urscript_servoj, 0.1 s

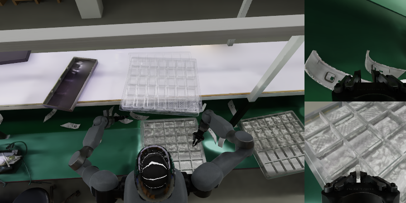R joints 4 35 -73 70 14 45 -76, 353 -334 41, -42 33 -84, 62 78 0, 9. L joints 29 -48 17 -58 -77 40 18, 661 212 49, 50 -57 -65, -22 -81 55, 24. Camera -137 3 1429, 56 -2 -83, -6 -100 -2
servoj([0.0631, 0.6071, -1.2666, 1.2252, 0.2422, 0.7820, -1.3341]) # right
rq_move(233) # right
servoj([0.5114, -0.8386, 0.2973, -1.0095, -1.3434, 0.6948, 0.3121]) # left
rq_move(195) # left

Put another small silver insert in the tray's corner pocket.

servoj([0.0999, 0.5892, -1.2513, 1.2738, 0.2987, 0.6786, -1.3457]) # right
rq_move(255) # right
rq_move(196) # left
